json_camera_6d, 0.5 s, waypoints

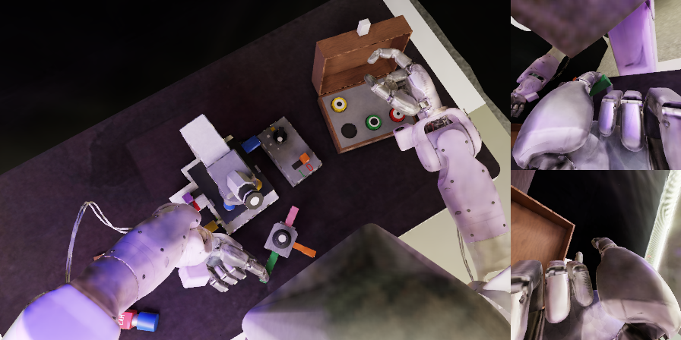R 232 -202 817, -96 -27 7, -27 87 -42, 33, tips -56 -74 198, -52 -112 197, -28 -76 100, -9 -79 93, 10 -87 83. L 19 225 839, 78 62 -7, -13 27 95, 20, tips -47 82 195, -47 111 195, -23 75 103, -3 77 97, 16 85 87. Camera 952, 0 -20 -98
{"right": {"position": [0.232, -0.202, 0.817], "rotation": [-0.051, 0.424, 0.904, -0.271, 0.866, -0.421], "gripper": 0.033, "thumb": [-0.056, -0.074, 0.198], "index": [-0.052, -0.112, 0.197], "middle": [-0.028, -0.076, 0.100], "ring": [-0.009, -0.079, 0.093], "little": [0.010, -0.087, 0.083]}, "left": {"position": [0.019, 0.225, 0.839], "rotation": [-0.606, 0.739, -0.294, -0.129, 0.274, 0.953], "gripper": 0.020, "thumb": [-0.047, 0.082, 0.195], "index": [-0.047, 0.111, 0.195], "middle": [-0.023, 0.075, 0.103], "ring": [-0.003, 0.077, 0.097], "little": [0.016, 0.085, 0.087]}}

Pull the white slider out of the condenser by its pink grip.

{"right": {"position": [0.130, -0.155, 0.772], "rotation": [0.159, 0.196, 0.968, 0.075, 0.975, -0.210], "gripper": 0.032, "thumb": [-0.056, -0.074, 0.198], "index": [-0.052, -0.112, 0.197], "middle": [-0.028, -0.076, 0.100], "ring": [-0.009, -0.079, 0.093], "little": [0.009, -0.087, 0.083]}, "left": {"position": [0.019, 0.225, 0.839], "rotation": [-0.607, 0.738, -0.294, -0.130, 0.273, 0.953], "gripper": 0.005, "thumb": [-0.047, 0.081, 0.195], "index": [-0.047, 0.111, 0.195], "middle": [-0.023, 0.075, 0.103], "ring": [-0.003, 0.077, 0.097], "little": [0.016, 0.085, 0.087]}}
